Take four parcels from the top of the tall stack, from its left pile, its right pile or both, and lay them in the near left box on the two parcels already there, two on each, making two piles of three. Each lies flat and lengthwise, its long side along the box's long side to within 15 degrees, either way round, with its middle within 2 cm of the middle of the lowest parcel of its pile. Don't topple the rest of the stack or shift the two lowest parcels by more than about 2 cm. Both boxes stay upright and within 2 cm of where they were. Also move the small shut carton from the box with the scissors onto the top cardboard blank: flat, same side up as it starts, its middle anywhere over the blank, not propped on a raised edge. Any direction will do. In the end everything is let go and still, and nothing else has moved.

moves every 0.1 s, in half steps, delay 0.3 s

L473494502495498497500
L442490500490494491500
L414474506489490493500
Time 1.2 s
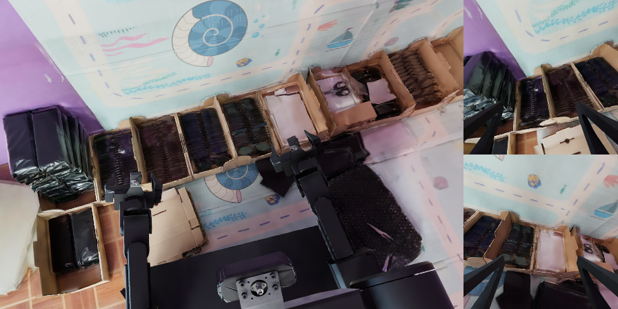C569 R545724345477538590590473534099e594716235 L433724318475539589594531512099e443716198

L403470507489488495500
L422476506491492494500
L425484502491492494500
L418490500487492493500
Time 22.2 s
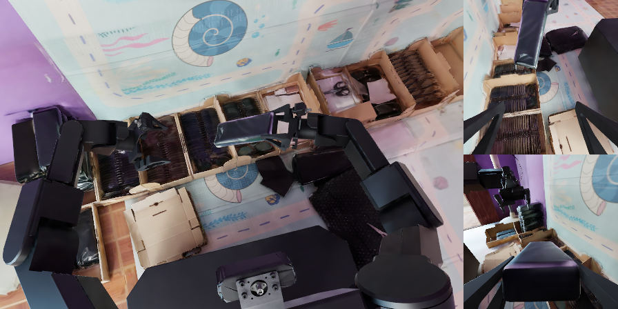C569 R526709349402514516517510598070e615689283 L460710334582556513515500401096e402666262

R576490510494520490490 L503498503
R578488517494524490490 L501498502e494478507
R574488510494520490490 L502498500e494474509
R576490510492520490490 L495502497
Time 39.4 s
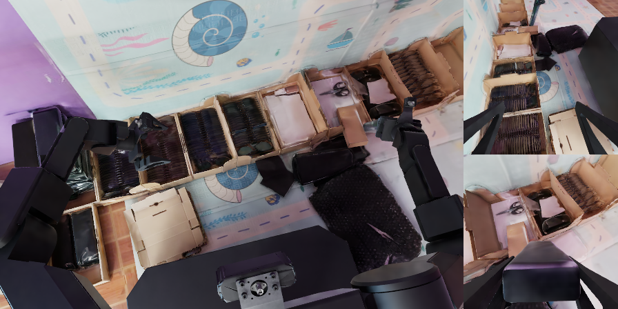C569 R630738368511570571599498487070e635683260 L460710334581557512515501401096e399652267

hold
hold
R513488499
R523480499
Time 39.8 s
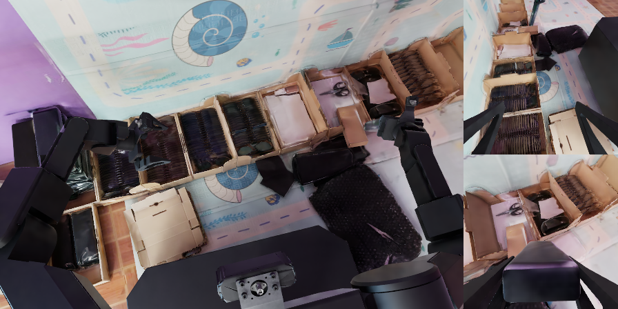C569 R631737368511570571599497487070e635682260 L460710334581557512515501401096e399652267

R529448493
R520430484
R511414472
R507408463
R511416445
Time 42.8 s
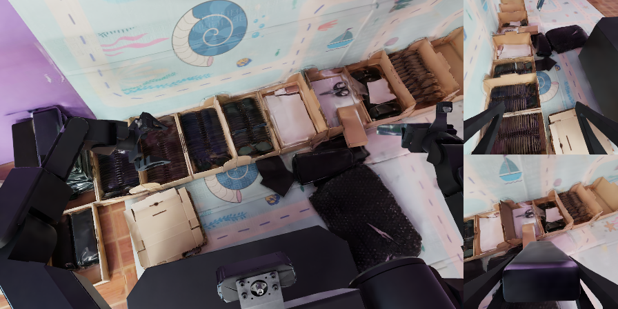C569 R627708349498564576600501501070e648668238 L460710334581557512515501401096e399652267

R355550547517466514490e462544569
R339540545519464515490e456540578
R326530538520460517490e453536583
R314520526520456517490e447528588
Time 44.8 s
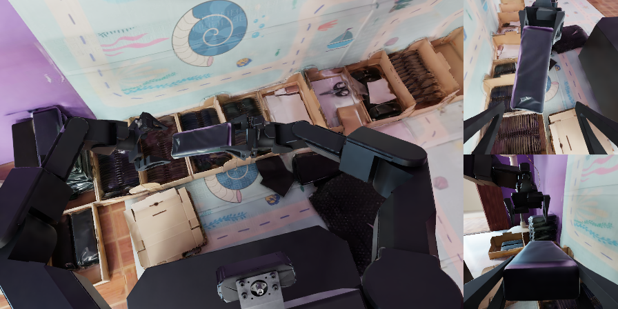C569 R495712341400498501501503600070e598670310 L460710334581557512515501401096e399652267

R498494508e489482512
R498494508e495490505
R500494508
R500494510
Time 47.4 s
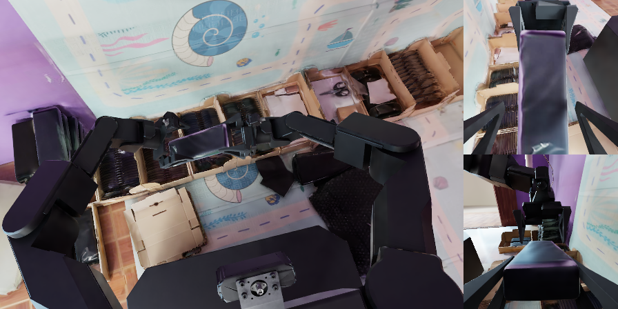C569 R493711339401500487487499599070e592662316 L475716338581557512513502401096e407657273

L511518497
L505516497
L502512499
L502510499
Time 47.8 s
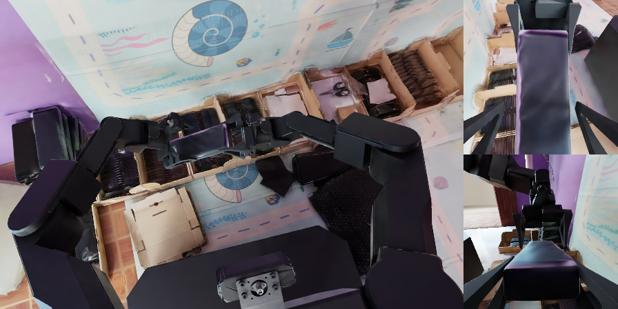C569 R493711339401500487487499599070e592662316 L477718338581557512513502401096e409658274

L502512499
L504510499
L502510499
L503506497
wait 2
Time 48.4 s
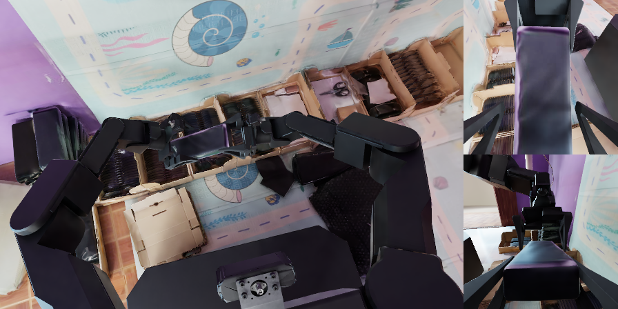C569 R493711339401500487487499599070e592662316 L478719338581558511513501401096e409659274

hold
hold
L500500500500500500460
L500500500500500500460
L500500500500500500460
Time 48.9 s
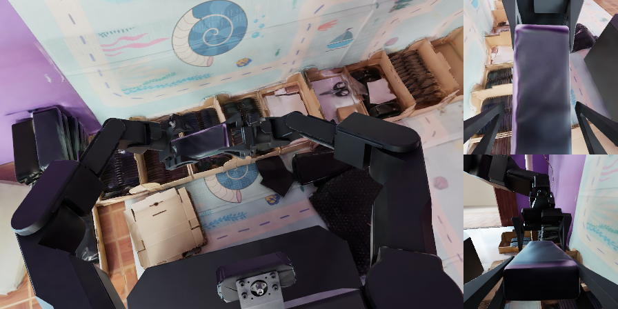C569 R493711339401500487487499599070e592662316 L478720338581558511513501401096e410659274

L500498500500500500460
L500500500500500500460
L500500502500500500460
hold
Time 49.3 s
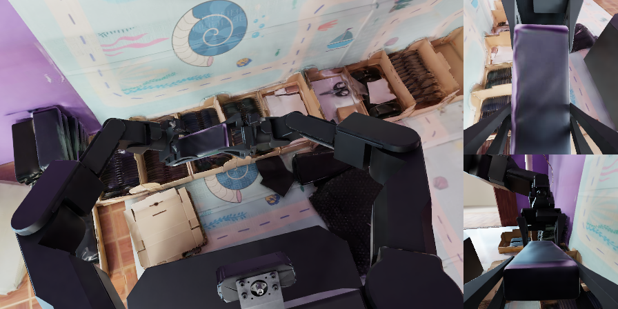C569 R493711339401500488488499599070e592662316 L478720338581558511513501401071e410659274

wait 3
R500500500500498500531
R500500500502500500531
R498500500502500499528
R500502498500500498508
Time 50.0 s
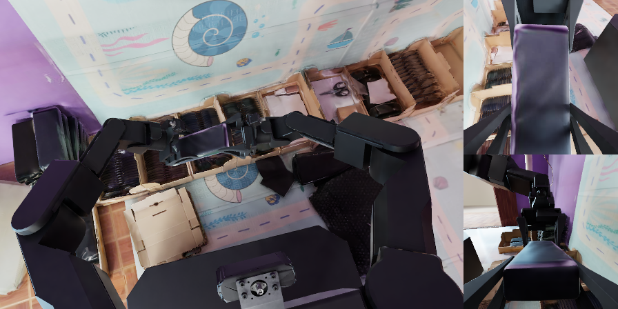C569 R493711339401500487487500599070e592662316 L478720338581558511513501401071e410659274

hold
L500496500
hold
R531498508
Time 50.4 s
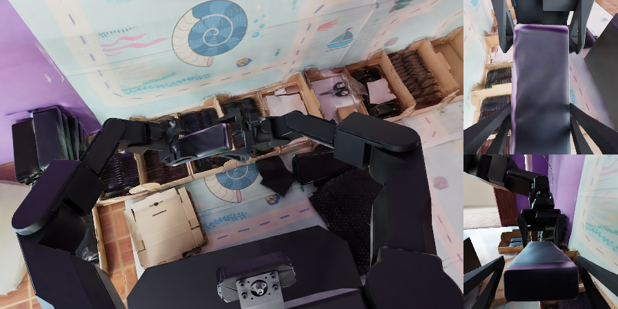C569 R493711340401500488488499599099e592662316 L478720338581558511514500401071e410659275

R560496515498502500500
R561500519
R574506524500514492500
R574506516498516491500
R582500512495518495500
R585508513494526490500 L484498488498490501490
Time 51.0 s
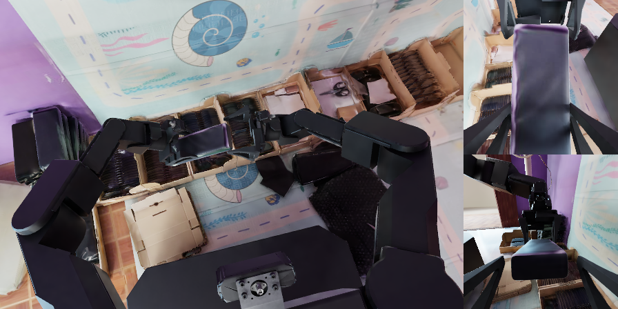C569 R500710341401500489489500599099e597660315 L478720338581558511514500401071e410659274

R581512506493530488500 L467496475497480503490
R558512490494518492500 L469500468497486503490
R554514489492520492500 L461502459495480503490
R558512500492530490500 L462490462497472503490
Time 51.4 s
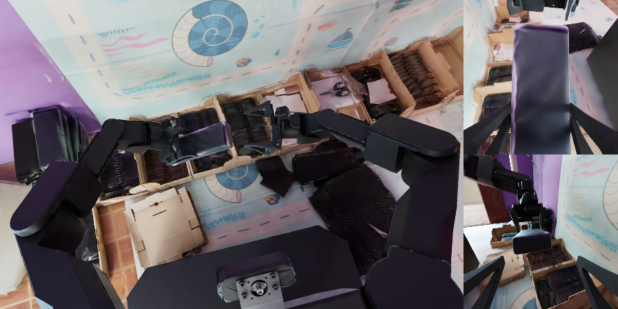C569 R514709346400507504504501600099e609657310 L476720338579560515519500402071e408659272

R547508487493518494500 L478488457498486501490
R558514490492522492500 L463494456495484503490
R560512500492530490500 L462488462497472503490
R543508484493518494500 L481488460500486500490
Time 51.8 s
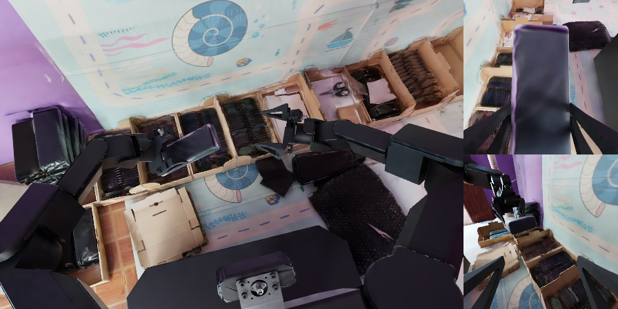C569 R524711347403513520521504598099e619655304 L467720332573563526535498406071e398660261

R554514491492520492500 L466496455495484503490
R560512500492530490500 L460492463495472505490
R548508491494520492500 L480486462498484500490e477502443
R556514489492520492500 L465494456497482503490e476498437
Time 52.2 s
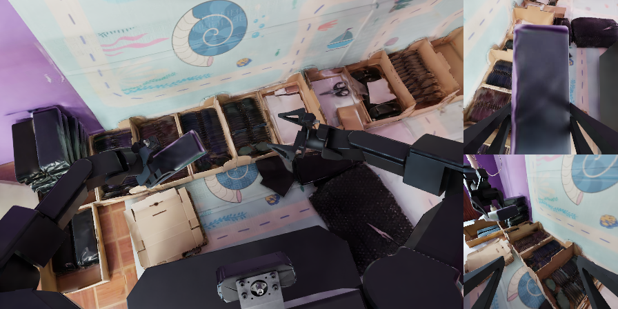C569 R533713348408520535537505593099e627653298 L458720326565567536550497414071e391659249

R560514500490528489500 L459490465497472503490
R546512489492518492500 L478486464498484501490
R556516491494520492500 L462492462497482505490
R562520499492528490500 L457492465497472505490
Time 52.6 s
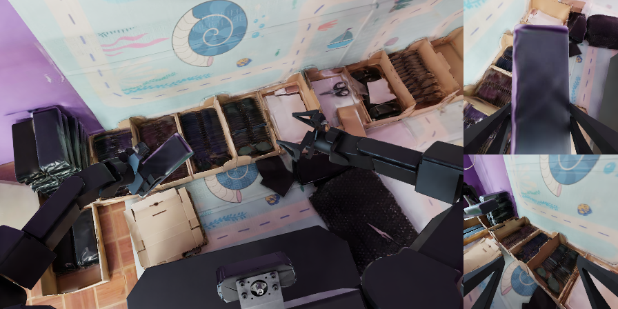C569 R542714349417527550553505585099e631651294 L451720321556570545565497424071e386658239

R550520490490520491500 L474494463498482501490
R556518491492520490500 L465498458495482503490
R564522499490528489500 L455498464495474505490
R555522493490520491500 L470496464497482503490
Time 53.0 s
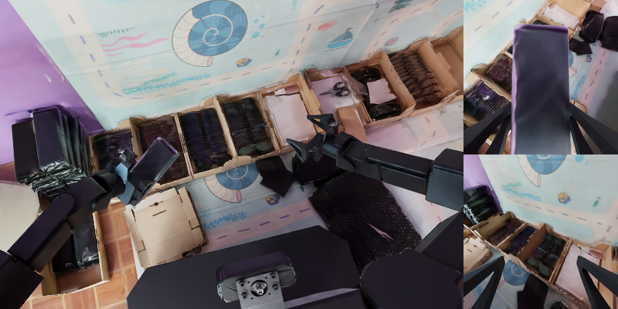C569 R551716350428534561566505575099e635649290 L442719315545573551577498436070e383655229

R559528494490520489500 L460502461497480505490
R568532500490526489500 L453502464497476505490
R561530494490522489500 L466502463495482503490
R565534493490520489500 L457506465495480505490
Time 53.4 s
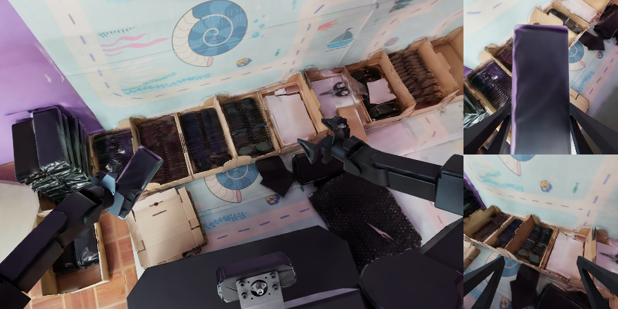C569 R561720351440541569577504564099e638648287 L433720309533576555586499449070e380651221

R566538498488522489500 L457506467497478503490
R571544497488522489500 L456508462497480505490
R574546500488520489500 L448512460494478507490e496488464
R582554502487522486500 L449514463495476505490e497490468
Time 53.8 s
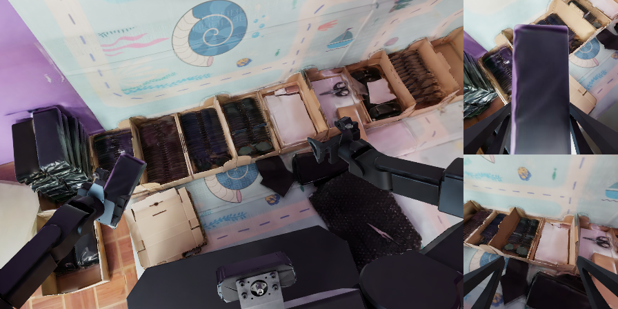C569 R571725352454548574586502552099e639648286 L424721303521579558593501464070e379648216

R583554504489522487500 L452516461495478505490
R576558500488518489500 L446518462496478507490
R572562501486516490500 L444522459494478507490
R570562501486516490500 L448528458493480504490
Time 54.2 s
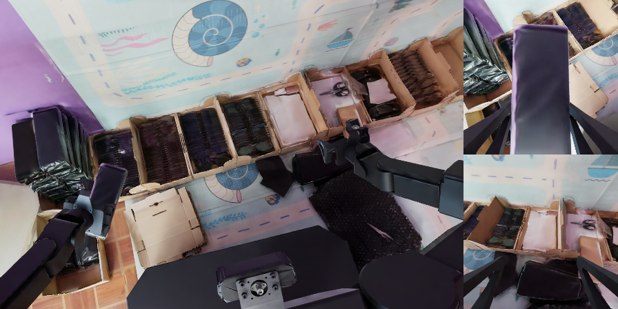C569 R581732353466556576592501540099e639649285 L413725296508581558598505480070e379646210

R562564501488514491500 L441528463494478507490
R556568497486514490500 L431532460494476509490
R559568496486514490500 L432532459494478509490
R561566496485514492500 L430532458492478508490
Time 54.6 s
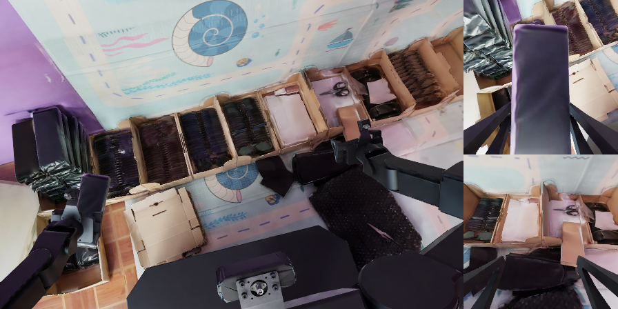C569 R595741355478562575595497530099e639650285 L404728290497582557600508494070e378643207

R565568495486514490500 L428532458492476508490
R565566495488514491500 L428530460494478509490
R557564493487512493500 L430536460494480509490
R555560493488512491500 L430542460494480509490
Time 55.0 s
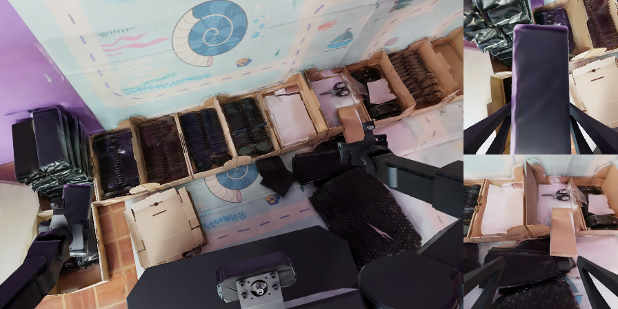C569 R604751356487569571597495522099e636654287 L393733284485584553599512509070e378643206

R553552494490512491500 L437546462494480509490
R533536492493506494500 L447554464494484507490e505532495
R519522488495502497500 L464562471496490501490
R507514487 L467560473496492501490
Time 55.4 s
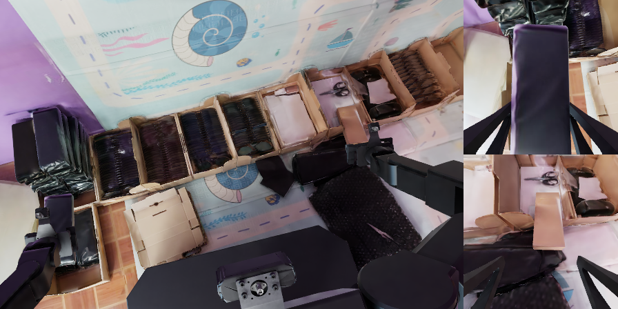C569 R613760357495574567599493515099e633658288 L380739278474584548596517522070e379644205

R505512487 L465536485499492504490
R505512489 L472528489499494504490
R505512489 L482532489
R505510489 L488532489
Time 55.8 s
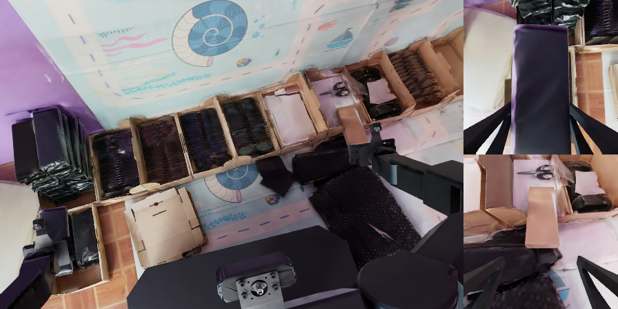C569 R616762357497575566599492514099e632660289 L374750272470585544594520527070e380649205

R502508492 L489528487
R499504498 L487522486
L490522489
L492522490
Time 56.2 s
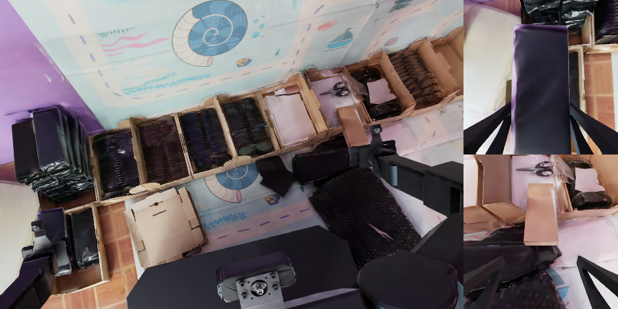C569 R616763356497576565599491514099e632660289 L371753272469584544594520528070e380652205

L492522490
L492518490
L492512490
L498508493
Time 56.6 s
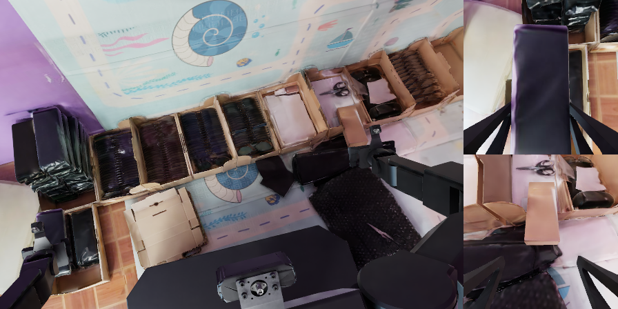C569 R616764356497576565599491514099e632660289 L370756272468584544594520529070e381654206

L498508493
L498508493
L498506493
L499504496
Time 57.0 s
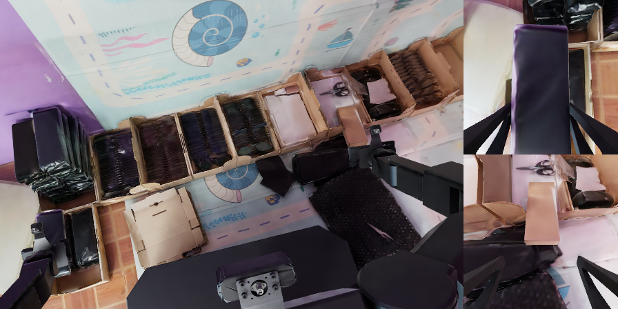C569 R616764356497576565599491514099e632660289 L369757272468584544593520529070e381655206

hold
hold
hold
hold
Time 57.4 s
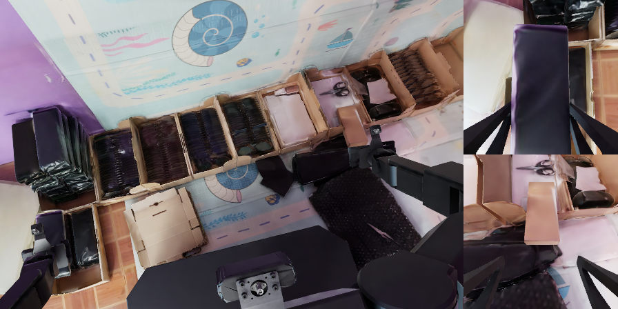C569 R616764356497576565599491514099e632660289 L369758271468584543593520529070e381656206

hold
L497522503
L494544509
L491558512498500500490
L489552510
L481530510
L478518515
L481516518
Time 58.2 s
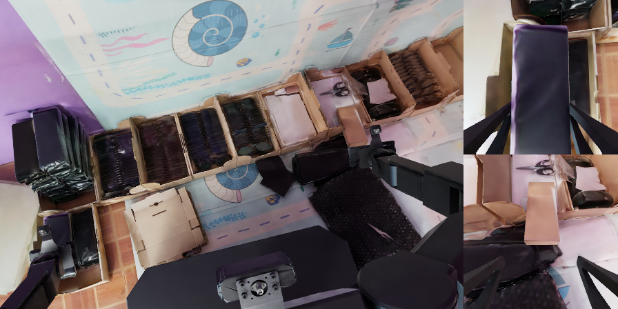C569 R616764356497576565599491514099e632660289 L370768271470586542594519527070e383662208

L487516518
L490512514
L491504512
L488502514
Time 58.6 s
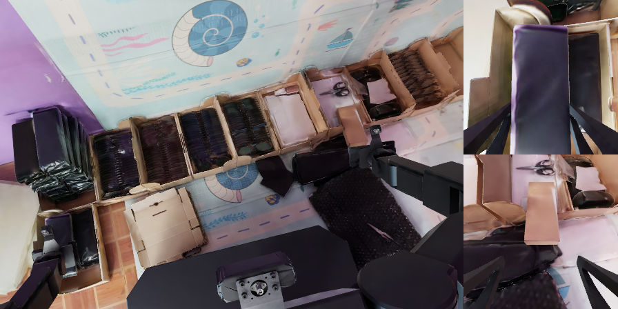C569 R616764356497576565599491514099e632660289 L368773272469585542594520528070e385667211

L491504518
L491508518
L494508515
L496504509
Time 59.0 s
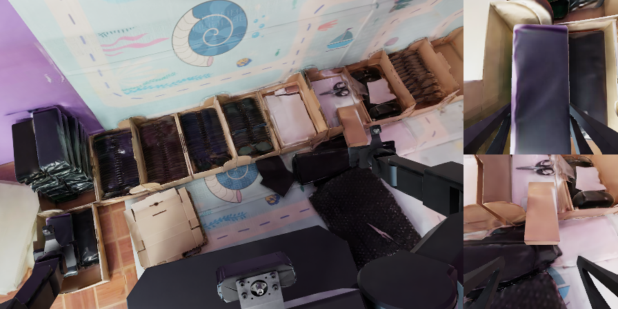C569 R616764356497576565599491514099e632660289 L367776272469585542594520528070e386669212

L496500507
L499500506
L499500506
L501500506
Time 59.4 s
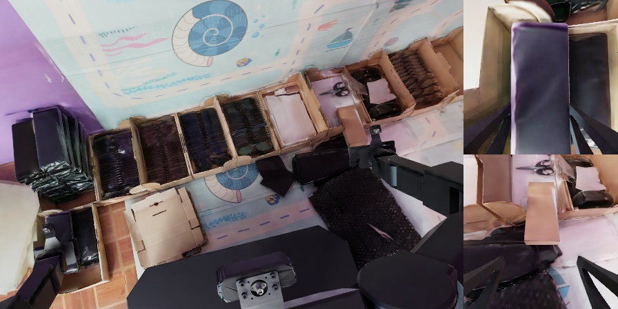C569 R616764356497576565599491514099e632660289 L366777274469585543594520528070e387671214

L499500506
L501500506
hold
hold
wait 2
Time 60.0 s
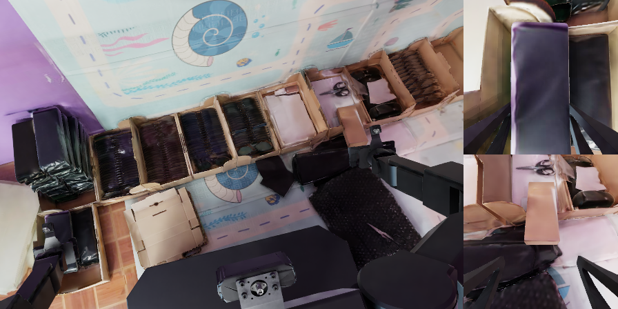C569 R616764356497576565599491514099e632660289 L366777275468585543594521528070e387671214

L510498502500502500514
L517498504500502500509
L519498505500502498509
L517496506
L511496505
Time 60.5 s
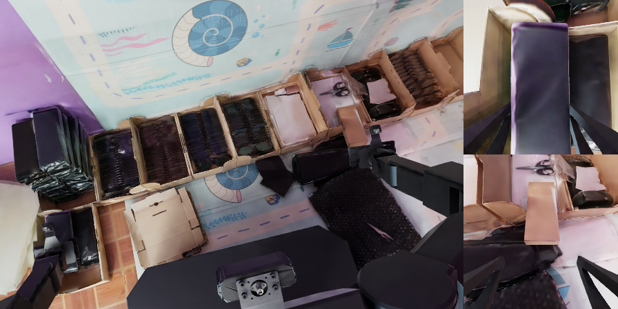C569 R616764356497576565599491514099e632660289 L366777274468585542594521528074e387671214

L509496504
L509466504
L509436504
L505402503504502493500
L494388499504500491500
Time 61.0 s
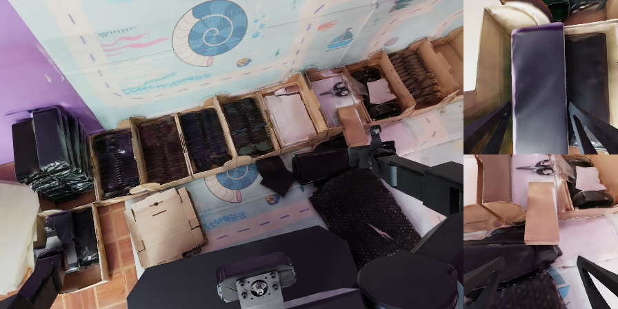C569 R616764356497576565599491514099e632660289 L367777275468585542594521528079e387670214

L497378505510502486505
L504382509512502478505
L503394505512502478506
L498408500509502482500
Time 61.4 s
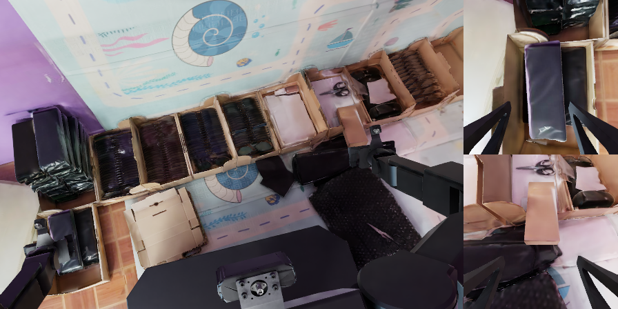C569 R616764356497576565599491514099e632660289 L368761275473586543595515528080e382658209

L499446496504502491500
L499478498
L505496497
L509498498
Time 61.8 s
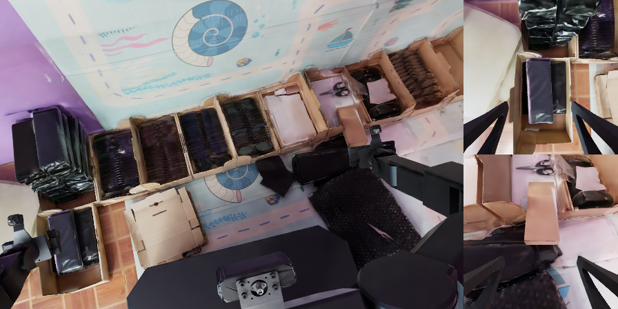C569 R616764356497576565599491514099e632660289 L368743276486586548596500528086e379643203

L507498498
L507498498
hold
hold
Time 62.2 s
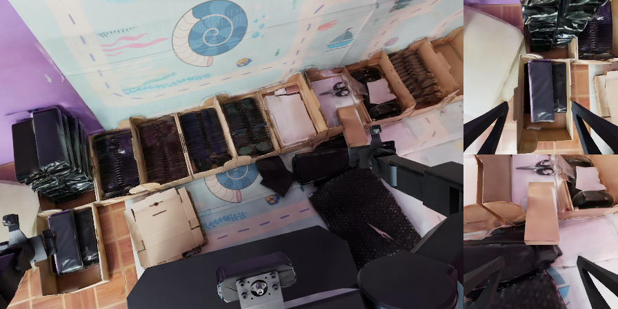C569 R616764356497576565599491514099e632660289 L368741275486586549596500528086e378641202

hold
hold
hold
R501518523498500500500
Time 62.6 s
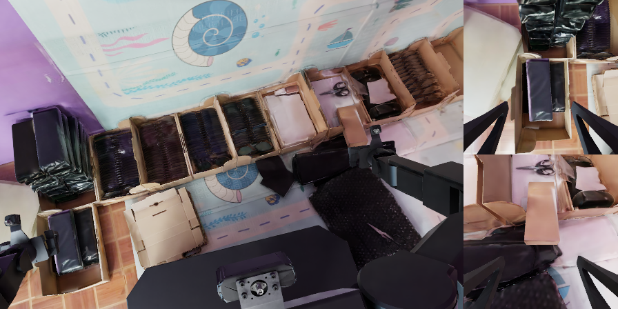C569 R616764356497576565599491514099e631661289 L369741275487586549596499527086e378641202

R500536543496500499500
R499532547
R500526543500502498500
R507518545500500498500
R513514548
R505512540500502498500
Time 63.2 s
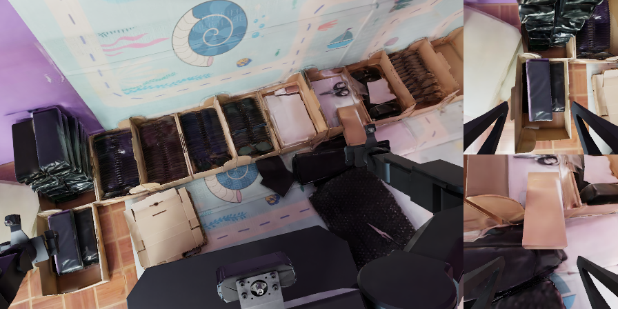C569 R615772359496579562599493515099e626667292 L369741275487586549596499527086e378641202

R503504530
R503500530
R500500527
R496502526
